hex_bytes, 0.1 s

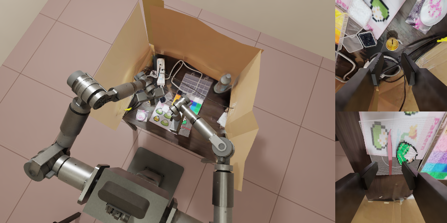R 85 1340 250, 17 98 -6, 35 0 94, 40. L -100 1296 410, -5 98 17, -96 0 -28, 28. Camera 1407, 0 97 24, 100 0 0

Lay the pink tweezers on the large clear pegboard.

done
